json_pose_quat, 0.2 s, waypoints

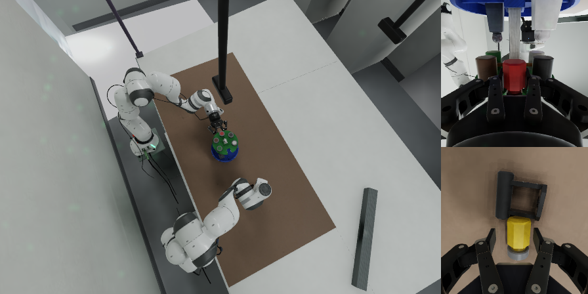R 522 -329 30, -4 -1 -100, 100 2 -4, 60. L 485 96 211, -8 -100 -2, 100 -8 0, 35. Camera 273 -331 1453, 13 28 -95, 91 -42 0
{"right": {"position": [0.522, -0.329, 0.030], "rotation": [0.012, -0.700, -0.714, 0.017], "gripper": 0.060}, "left": {"position": [0.485, 0.096, 0.211], "rotation": [0.476, 0.523, 0.485, -0.514], "gripper": 0.035}}

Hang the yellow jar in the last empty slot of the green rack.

{"right": {"position": [0.530, -0.329, 0.020], "rotation": [0.004, -0.704, -0.710, 0.015], "gripper": 0.056}, "left": {"gripper": 0.000}}
